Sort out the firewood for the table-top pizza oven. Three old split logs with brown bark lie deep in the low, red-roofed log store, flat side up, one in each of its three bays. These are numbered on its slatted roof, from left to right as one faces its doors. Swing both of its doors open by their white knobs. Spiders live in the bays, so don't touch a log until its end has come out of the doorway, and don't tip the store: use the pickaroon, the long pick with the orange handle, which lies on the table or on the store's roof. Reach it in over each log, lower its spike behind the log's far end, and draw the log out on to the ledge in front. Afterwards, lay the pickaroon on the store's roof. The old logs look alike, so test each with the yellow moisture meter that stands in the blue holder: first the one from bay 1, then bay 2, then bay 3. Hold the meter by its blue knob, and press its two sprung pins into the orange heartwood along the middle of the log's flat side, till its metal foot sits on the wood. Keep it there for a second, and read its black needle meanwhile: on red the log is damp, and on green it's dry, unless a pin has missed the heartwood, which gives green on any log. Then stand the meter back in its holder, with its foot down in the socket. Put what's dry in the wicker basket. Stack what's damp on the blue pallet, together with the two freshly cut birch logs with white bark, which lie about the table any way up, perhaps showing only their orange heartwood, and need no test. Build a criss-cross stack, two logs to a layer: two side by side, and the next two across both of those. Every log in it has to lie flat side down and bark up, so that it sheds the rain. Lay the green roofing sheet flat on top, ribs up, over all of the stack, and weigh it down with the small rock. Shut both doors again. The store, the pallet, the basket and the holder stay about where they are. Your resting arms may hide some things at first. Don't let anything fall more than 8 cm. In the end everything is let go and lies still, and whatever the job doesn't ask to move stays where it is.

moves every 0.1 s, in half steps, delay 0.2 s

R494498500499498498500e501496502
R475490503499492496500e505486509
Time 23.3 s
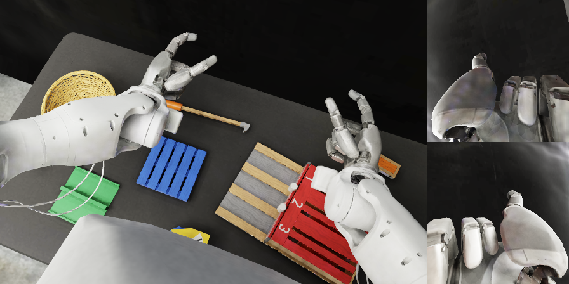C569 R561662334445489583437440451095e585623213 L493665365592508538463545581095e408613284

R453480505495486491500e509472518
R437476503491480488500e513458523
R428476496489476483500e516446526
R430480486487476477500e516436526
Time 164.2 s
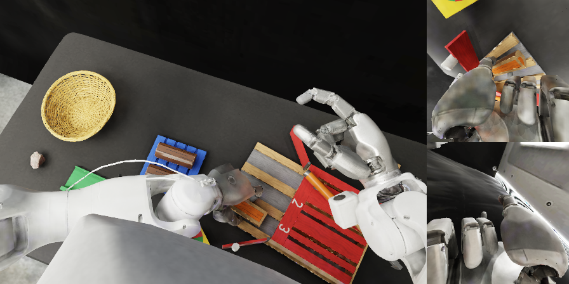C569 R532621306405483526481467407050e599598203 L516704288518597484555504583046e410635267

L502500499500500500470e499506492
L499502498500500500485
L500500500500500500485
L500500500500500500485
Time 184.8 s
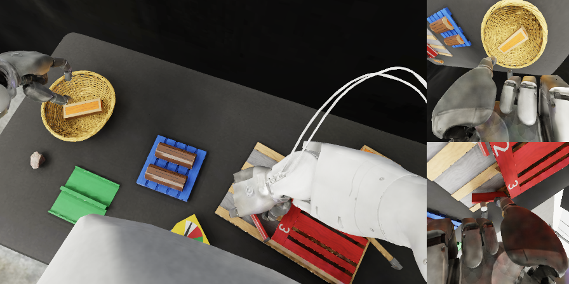C569 R522690283517598495595483474030e561574250 L414677350524597499481506598046e368600257

R515500507500524500500e524504489
R517500504500524500500
R517500504500522500500
R516500502500524500500
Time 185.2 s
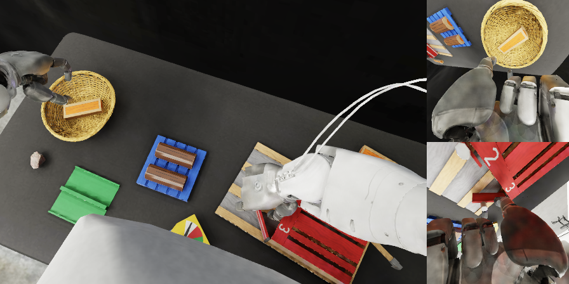C569 R525690284516598493590482460030e564574248 L414677350524597499481506598046e368600257

R518500502500524500500
R518498502500522500500
R517498500500524500500
R517498500500524500500
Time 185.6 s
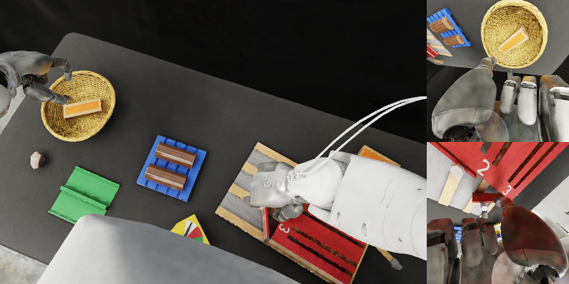C569 R528690284515598490582482445030e568574246 L414677350524597499481506598046e368600257

R519498499500522500500
R518498497500522500500
R516498496500524500500
R514498497500520500500
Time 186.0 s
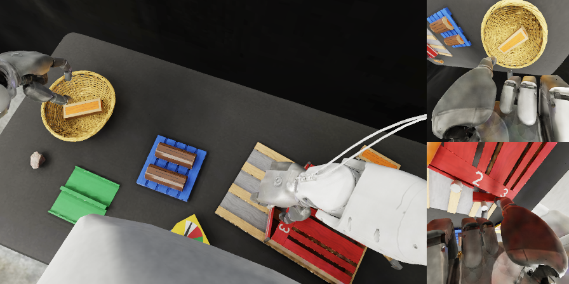C569 R533690284513598488570482431030e572573243 L414677350524597499481506598046e368600257

R514498497500518500500
R512500498500516500500
R511500496500516500500
R511500496500516500500
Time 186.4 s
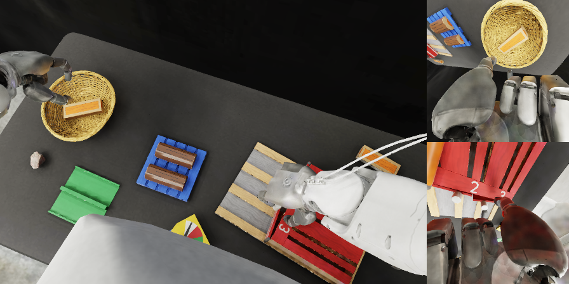C569 R535690283511598486560482422030e574572240 L414677350524597499481506598046e368600257

R511500496500516500500
R504484499500510500519
R498468501500504500519
R499446503500500500511
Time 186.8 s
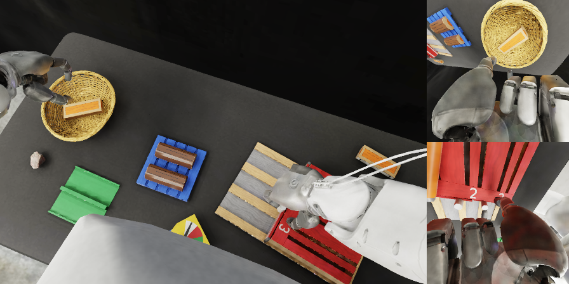C569 R537688283509598485551482416038e576570238 L414677350524597499481506598046e368600257

R500430500
R501442502
R501458502
R500480500
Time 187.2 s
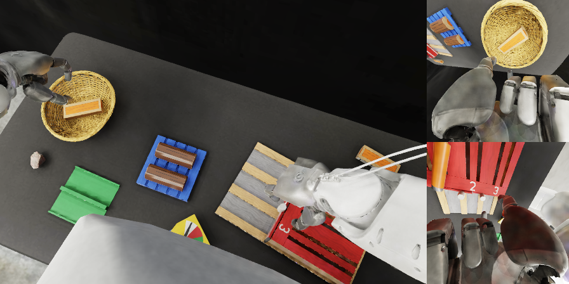C569 R537676283509598485552482416047e577563234 L414677350524597499481506598046e368600257

R500496500
hold
hold
R503502507503504501500e502504499
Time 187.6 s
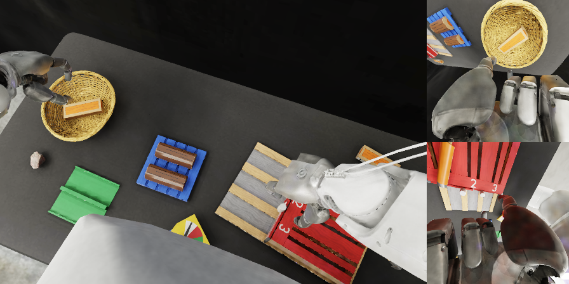C569 R537674283509598485552483416047e578561233 L414677350524597499481506598046e368600257

R510506531505512502500e505516502
R520510559507522502500e511532506
R534518579508530503500e514546508
R551524590510538505500e515558507
R572530594510548505500e519568504
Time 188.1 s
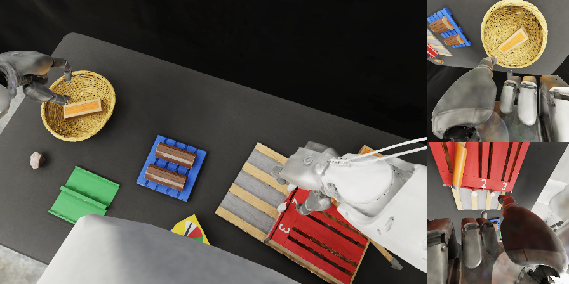C569 R541676295505599489538488408047e580567233 L414677350524597499481506598046e368600257

R594536590510554505500e519574499
R613542572508558503500e517574494
R632548554505562502500e515576490
R640552530503560501500e512572487
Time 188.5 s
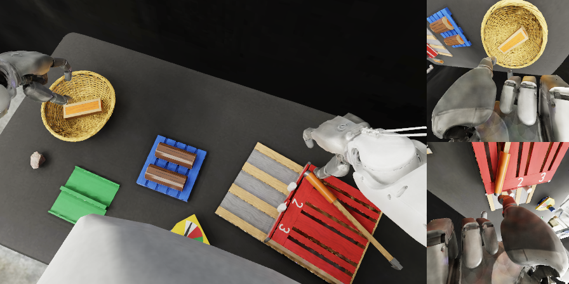C569 R561683314499600496500496400047e583582233 L414677350524597499481506598046e368600257

R640554507500556500500e511566483
R634550487498552501500e508558482
R617544475498544501500e506546483
R587532475497532499500e503534486
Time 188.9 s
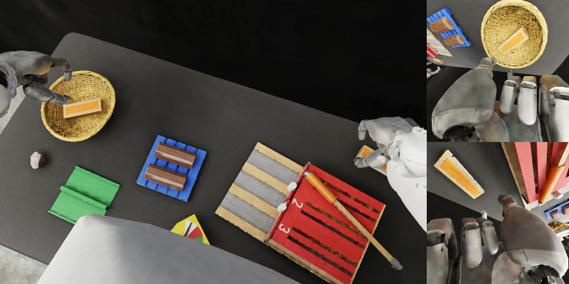C569 R591693317498600498458497409047e585595231 L414677350524597499481506598046e368600257

R549520481497518499500e503520490
R516508492500506500500e500508496
R504502499
hold
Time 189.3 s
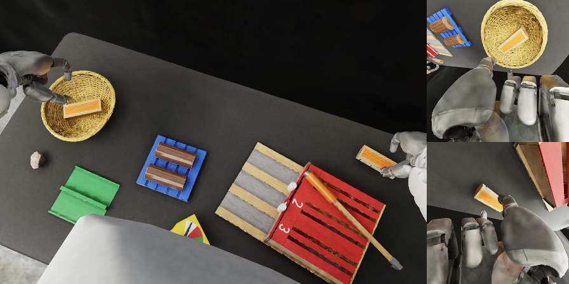C569 R604698314498600497444496417047e586601228 L414677350524597499481506598046e368600257

hold
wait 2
R500508500
R500516500
R498518501
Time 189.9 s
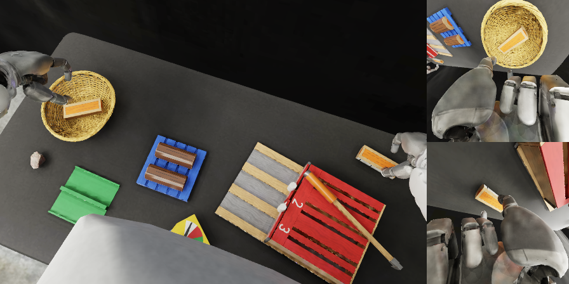C569 R604698314498600498444497417047e586601228 L414677350524597499481506598046e368600257

R498518501
R500516500
R500514500
R498514501
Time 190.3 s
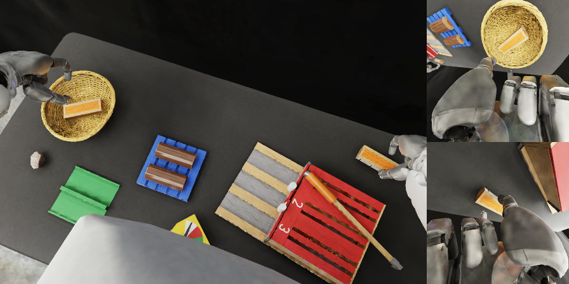C569 R604702314498600497444497417047e584604229 L414677350524597499481506598046e368600257

R498514501
R498510501
R498508501
R498504501
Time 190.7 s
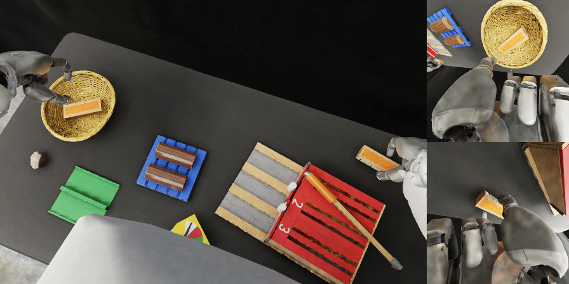C569 R604705314498600497444497417047e583606230 L414677350524597499481506598046e368600257

hold
R500500500500500500469
R500500500500500500469
R500500500500500500486
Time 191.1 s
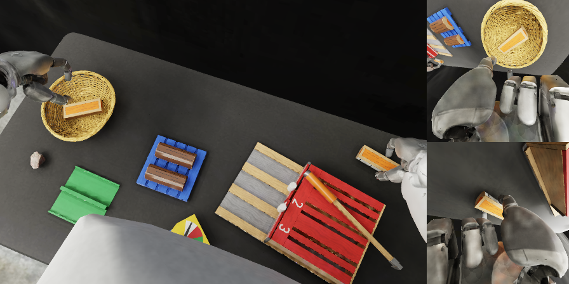C569 R604705314498600497444497417041e583607230 L414677350524597499481506598046e368600257

R500500500500500500486
R500500500500500500486
R500482500
R500464500
R504462500
R504470500
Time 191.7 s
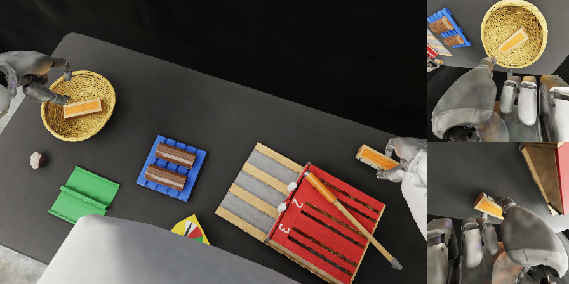C569 R603703314497600497445496417035e584605230 L414677350524597499481506598046e368600257

R504484500
R502496499
hold
hold
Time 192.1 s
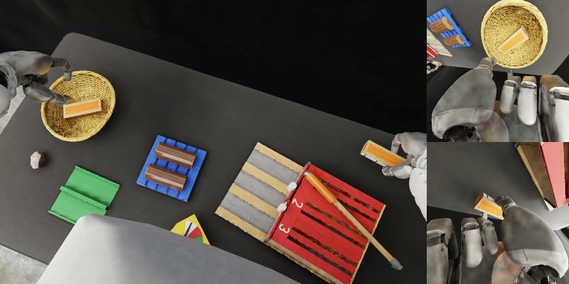C569 R604698314497600498444496417035e586601228 L414677350524597499481506598046e368600257

hold
R493492498501500504490 L509494495499502498508
R483484496503500507490 L516488492500502494508
R481480496505500509490 L515486490500502494505
R481482496505500509490 L517486489500504494500
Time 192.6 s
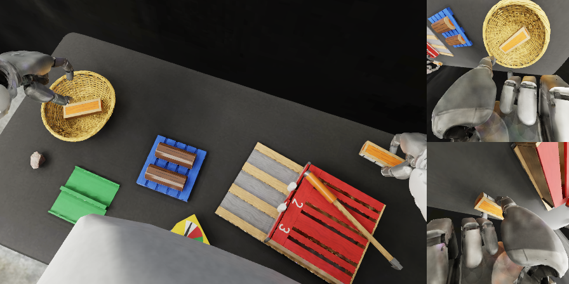C569 R602697313495600498445496417035e587600227 L416675350526596498482507598052e368599257

R489490498504500505490 L510492494
R468470495510500515490 L531476482500506489500
R438448489514498527490 L560456466498510479500
R433438487518498530490 L567448462499512475500
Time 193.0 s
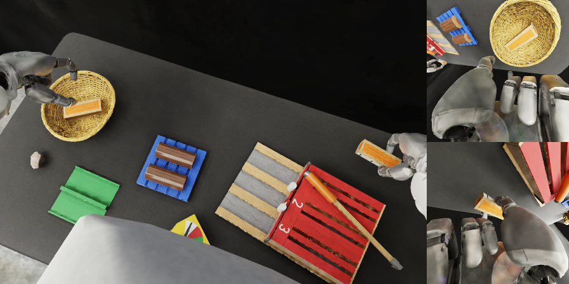C569 R596692312486599503446495416035e591597222 L421672347532595497485508599053e367597256

R433440487518498531490 L565448462499514475500
R434440485518498531490 L565448462500514477500
R432442485518498530490 L565450462500512477500
R433442487516496530490 L567450462499512475500
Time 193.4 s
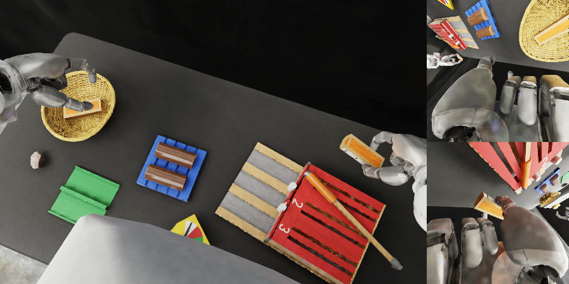C569 R580679309464592516449494414035e597593212 L436660338549587492497511599053e365592254

R431440488516496530490 L567448462499512475500
R430440486518498530490 L567448462499512475500
R430442486518498531490 L567448462499512475500
R430442486517498532490 L567448462501512476500
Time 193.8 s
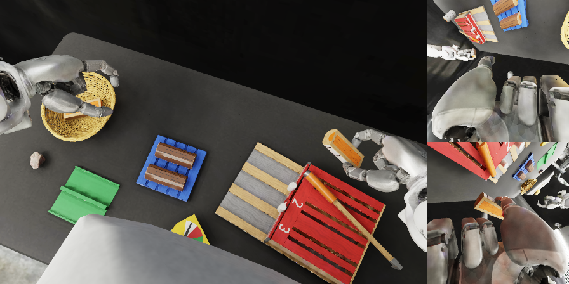C569 R565666306444579525452494412035e599592203 L450649330564576486508511599053e364589253

R432442485516498530490 L567448462501512476500
R430442486518496530490 L569448461499514475500
R430444486518496530490 L569448461499514475500
R430444486516498530490 L569448461499512475500
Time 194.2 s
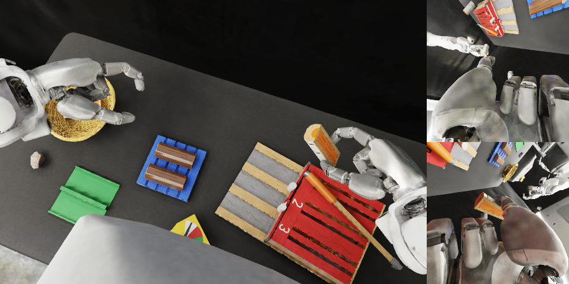C569 R551655304428562532455495411035e600593198 L463639322574565480518509598053e364590253

R430442486516498530490 L569448463499512475500
R430442486518496530490 L571448462499514475500
R430444486518496531490 L570446460499514475500
R426444485517496532490 L570446460498512473500
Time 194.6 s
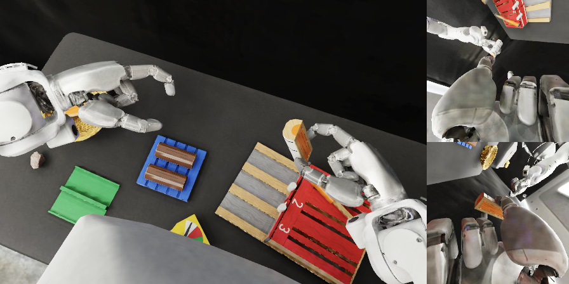C569 R534641300415536538459497409035e600596197 L480627313583548471530505595053e367597256

R428444485516496530490 L569448461500512472500
R451462491512498519490 L548464473500508483500
R474482495506500510490 L523482487499504492500
R484488498503500507490 L512490493
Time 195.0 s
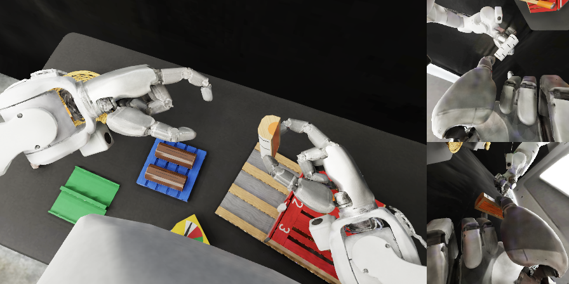C569 R521630298409514538461499408035e599599200 L493617305587533464538499592053e371605259

R486490497502498506490 L512490493500502496500
R486488497504498505490 L510492494500502496500
R487490499502500506490 L510494494500502496500
R489492498502500506490 L509494495
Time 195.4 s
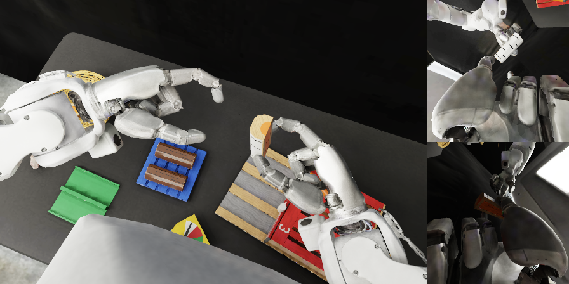C569 R518627297408509538462500408035e599601201 L496615304588530463540498592053e373607260

R490492497e497516497 L509494495500502496500
R491492499501500504490e498518494 L507494497
R493496498501500504490 L506494498
R493496498 L506496498499502498500
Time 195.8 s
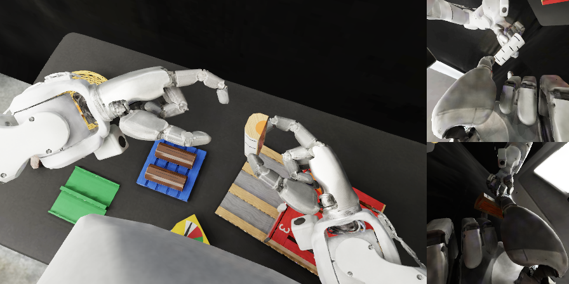C569 R516626297408506538462500408035e598602201 L497614303588528462541497591053e374608261

R493494498501500504490 L505496496
R493494498 L505496496
R493496498501498504490 L505496496499500498500
R496496500 L505498496
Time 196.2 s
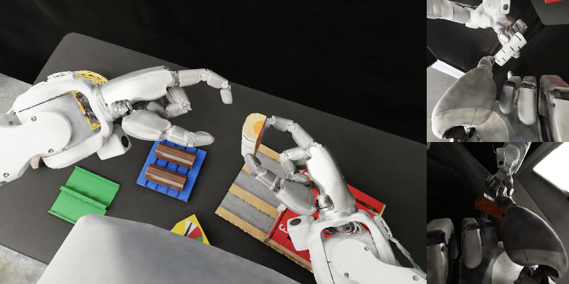C569 R514625296408503538462500408035e598604201 L498613303588527461541497591053e374609261

R493496498503500501490e496516495 L506498498499502498500
R493494498503500503490e496518495 L506496498
R493496498 L505496496
R493496498 L505498496501500497500
